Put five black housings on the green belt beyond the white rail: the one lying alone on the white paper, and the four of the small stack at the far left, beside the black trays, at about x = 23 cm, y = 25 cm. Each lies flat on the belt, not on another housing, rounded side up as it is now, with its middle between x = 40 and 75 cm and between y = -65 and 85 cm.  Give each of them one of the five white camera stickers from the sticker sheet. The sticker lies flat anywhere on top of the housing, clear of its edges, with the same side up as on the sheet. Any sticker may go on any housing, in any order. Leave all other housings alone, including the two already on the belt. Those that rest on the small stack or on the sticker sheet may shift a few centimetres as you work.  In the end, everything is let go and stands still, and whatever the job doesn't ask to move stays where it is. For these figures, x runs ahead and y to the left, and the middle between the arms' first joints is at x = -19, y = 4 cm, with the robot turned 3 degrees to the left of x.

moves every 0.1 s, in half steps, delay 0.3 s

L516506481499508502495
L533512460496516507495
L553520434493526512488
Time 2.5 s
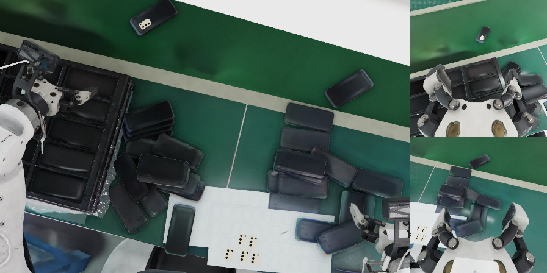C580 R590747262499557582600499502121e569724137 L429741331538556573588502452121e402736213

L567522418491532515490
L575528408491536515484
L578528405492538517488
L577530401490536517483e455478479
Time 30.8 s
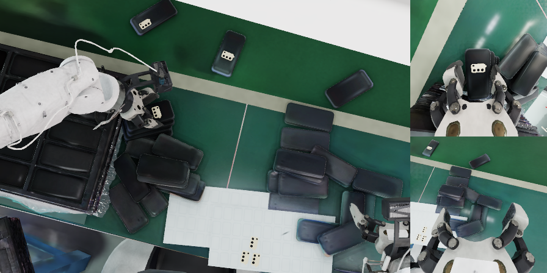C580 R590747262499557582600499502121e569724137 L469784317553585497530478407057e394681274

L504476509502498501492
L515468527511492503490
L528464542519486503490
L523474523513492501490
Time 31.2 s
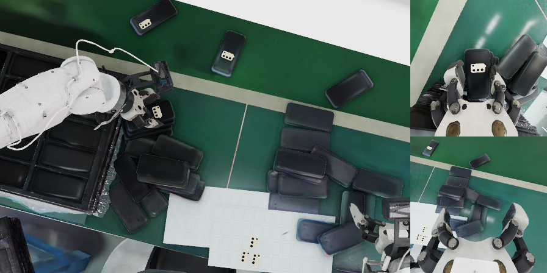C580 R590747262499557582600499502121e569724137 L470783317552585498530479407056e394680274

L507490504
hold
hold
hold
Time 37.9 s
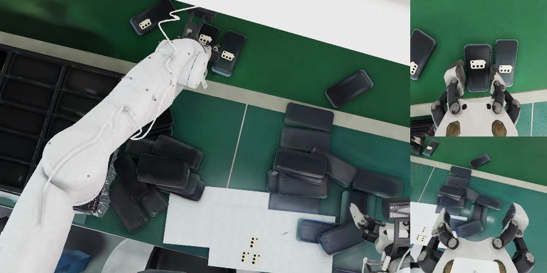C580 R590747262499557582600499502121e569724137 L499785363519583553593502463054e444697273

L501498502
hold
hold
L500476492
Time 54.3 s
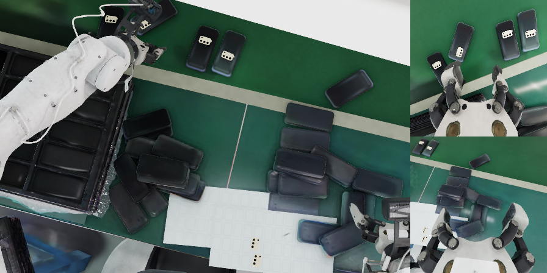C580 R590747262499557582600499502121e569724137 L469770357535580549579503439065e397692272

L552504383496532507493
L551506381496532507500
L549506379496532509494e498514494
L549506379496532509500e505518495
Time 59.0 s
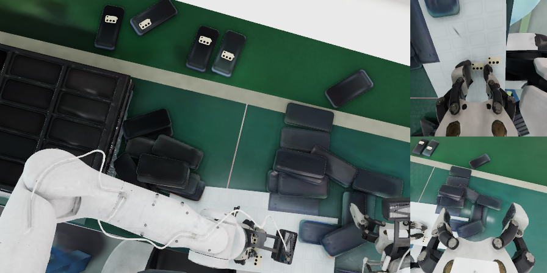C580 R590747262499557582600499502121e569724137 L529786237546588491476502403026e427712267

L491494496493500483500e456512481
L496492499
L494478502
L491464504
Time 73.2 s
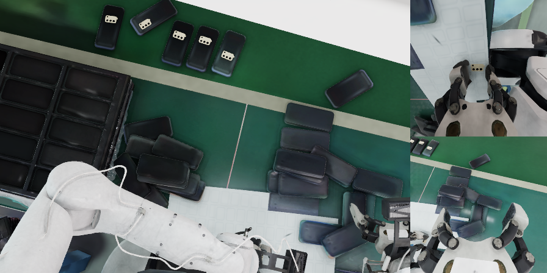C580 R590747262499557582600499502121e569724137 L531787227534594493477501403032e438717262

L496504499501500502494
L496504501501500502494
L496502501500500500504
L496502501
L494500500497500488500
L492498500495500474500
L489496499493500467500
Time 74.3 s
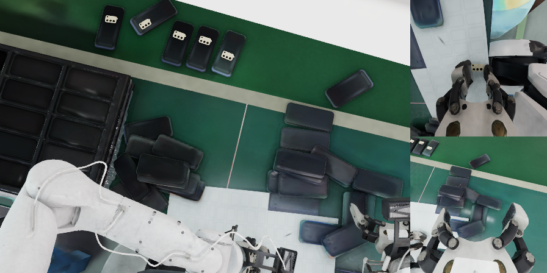C580 R590747262499557582600499502121e569724137 L530786227552585490477503403027e427717263

L493492498
L492478500
L490464503
L497470505e485498498
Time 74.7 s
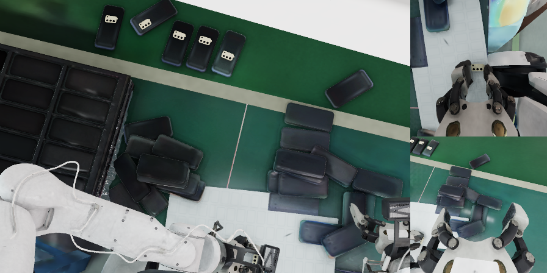C580 R590747262499557582600499502121e569724137 L529784227566573486477502403027e415718261

L503486503e492504494
L502494501
L502494501
L502494501
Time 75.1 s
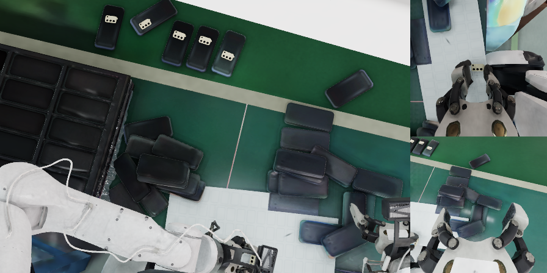C580 R590747262499557582600499502121e569724137 L527781227566574486477502403027e413717261

L502494501
hold
hold
hold
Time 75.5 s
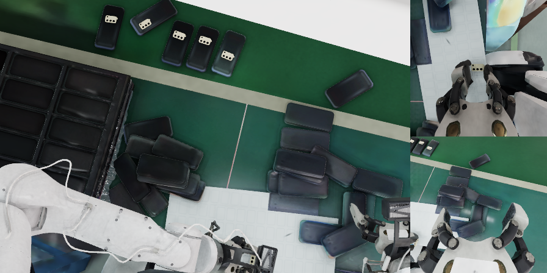C580 R590747262499557582600499502121e569724137 L527780227566574486477502403027e412717261

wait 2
L486492518501498502500
L470486537501494504500
L448474570502490506500
L434466586500488508500
L426468602503486510500
L424472603502486508500
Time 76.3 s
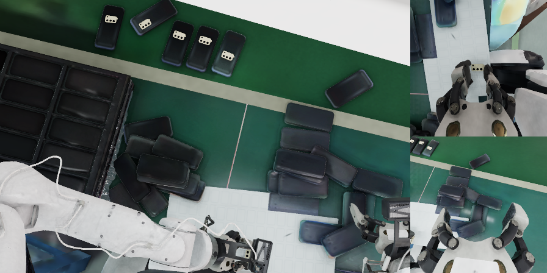C580 R590747262499557582600499502121e569724137 L522778232565575488480501402027e407714262

L421482608503486510500e428458486
L421488608503486510500e435464480
L420494606501484510500
L417502607501484510500
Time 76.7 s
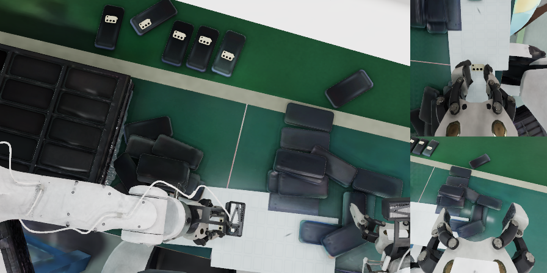C580 R590747262499557582600499502121e569724137 L507773251561579493489500401027e393704263

L418502611503484510500
L418502611503484510500
L420500610503484510500
L418500611503484510500e480486487
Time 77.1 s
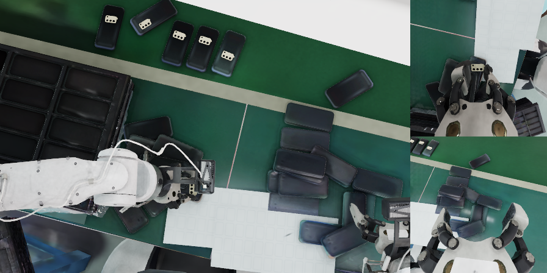C580 R590747262499557582600499502121e569724137 L490772272555583499498500400027e382697260

L428500596502486508500e487494489
L439504580500486508500
L458504552500492506500
L473498538501494502500
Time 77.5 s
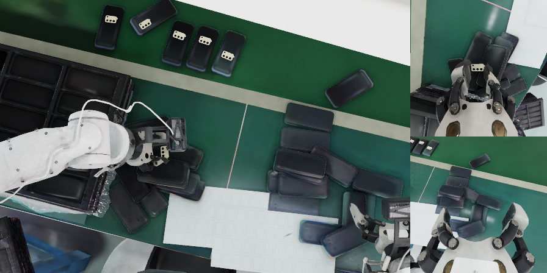C580 R590747262499557582600499502121e569724137 L474772293549587505508502400027e377692258

L488498518
L496498509
L501498504
hold
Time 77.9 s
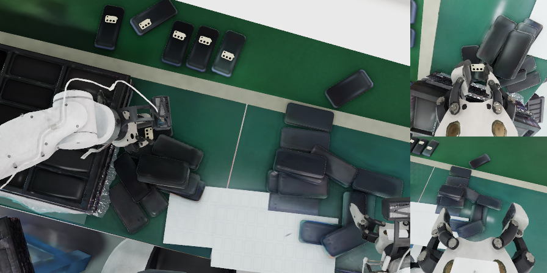C580 R590747262499557582600499502121e569724137 L466773302546589507513501401027e376691257

hold
hold
hold
L504518507500498506500
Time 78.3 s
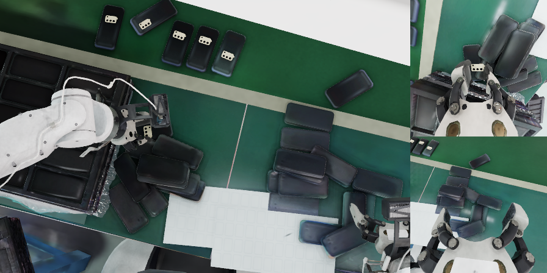C580 R590747262499557582600499502121e569724137 L465773303546588508514502401027e376691258

L508536516499494513500
L511550518498494515500
L509554518496494516500
L503544510498496509500
L501532502
L495520497499498502514
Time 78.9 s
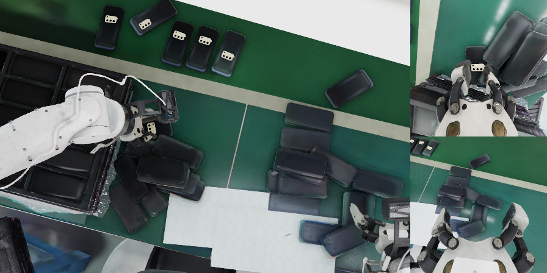C580 R590747262499557582600499502121e569724137 L467780307539592508518502402027e381694261

L498510494498500501512
L499504496500500500518
L499502496500500500512
L497502497499500502507
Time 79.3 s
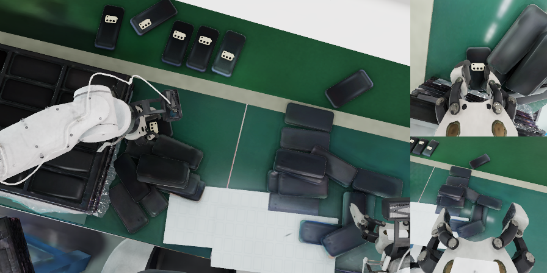C580 R590747262499557582600499502121e569724137 L468785308536593509519502402033e385697262

L497504497
hold
hold
hold
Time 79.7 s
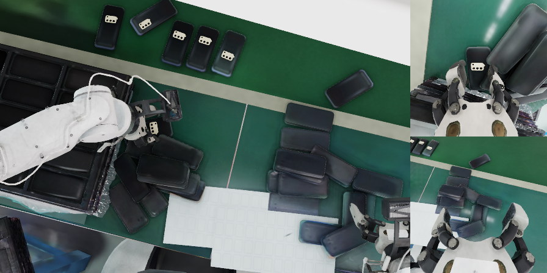C580 R590747262499557582600499502121e569724137 L467785308536593509519502402048e385697262

L506502500499504498508
L513502501501508498508
L516502504502504499512
L519502503500502500509
L515502502500500500508
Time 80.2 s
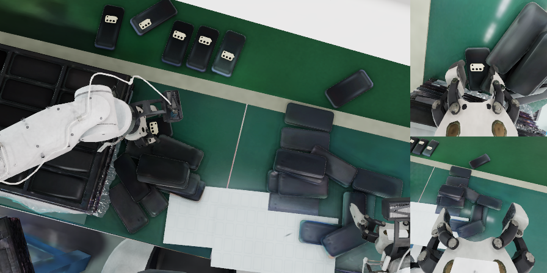C580 R590747262499557582600499502121e569724137 L468785308537593508517501402052e385697263

L511502503
L505506503
L501508502
L496508499
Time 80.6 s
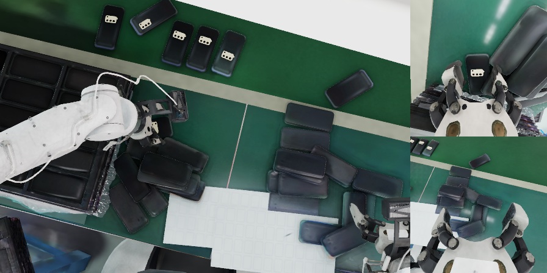C580 R590747262499557582600499502121e569724137 L471786308537592508516502401064e387698264

L491506496
L484506494498500501505
L475506490498500501505
L477504490500500500512
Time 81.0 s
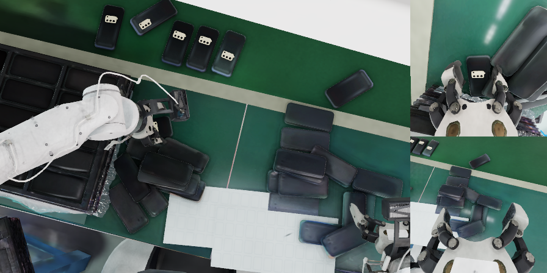C580 R590747262499557582600499502121e569724137 L472786309537592508516502401065e388698264

L479504489501502502510
L487502489500502500508
L494502491
L497504495
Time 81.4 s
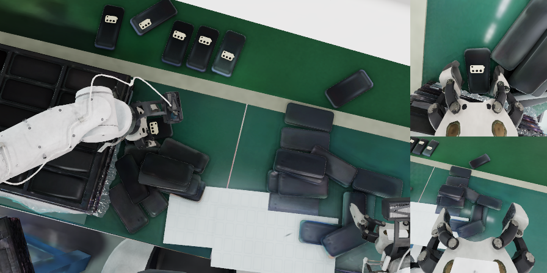C580 R590747262499557582600499502121e569724137 L468787307537592508516502401074e385697262

L497502497
L500500500499500502489
L501500504499500502489
L502500506500500500492
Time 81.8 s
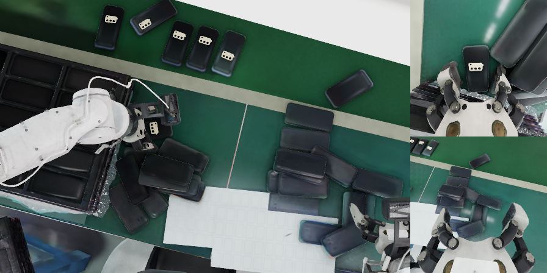C580 R590747262499557582600499502121e569724137 L467787307538592508516502401079e384697262

L501498504
hold
hold
hold
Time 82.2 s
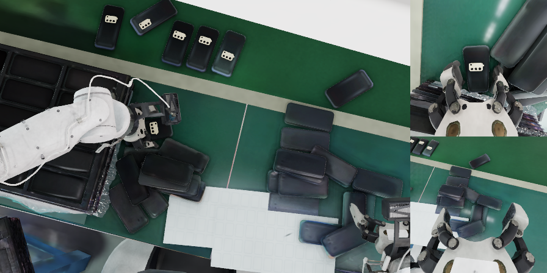C580 R590747262499557582600499502121e569724137 L467787307537593507516501401069e385697262

L501502502500496500500
L500506500501492498500
L501504498499494498478
L499502496500500500478
L499502496498500501487
L499502496498500501493
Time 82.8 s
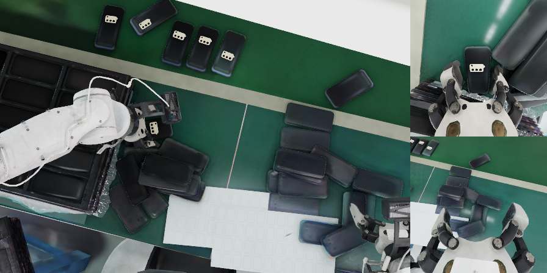C580 R590747262499557582600499502121e569724137 L467787308538592509519502402065e384697262

L499498496500500500493
L497496497500500500494
L502490508500500500504
L507486519501500502490
